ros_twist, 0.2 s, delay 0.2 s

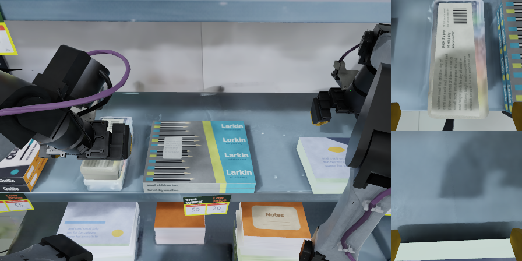R 320 -347 60, 34 -2 -94, -2 -100 1, 93. L 175 185 115, 61 0 -79, -1 -100 0, 92. Camera -246 4 510, 76 -1 -65, -1 -100 1

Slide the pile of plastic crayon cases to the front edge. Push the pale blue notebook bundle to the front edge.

right_twist: {linear: {x: -0.055, y: -0.004, z: 0.046}, angular: {x: -0.01, y: -0.20, z: -0.01}}
right_gripper: {position: 0.093}
left_twist: {linear: {x: -0.004, y: -0.002, z: 0.000}, angular: {x: -0.04, y: -0.01, z: 0.01}}
left_gripper: {position: 0.093}
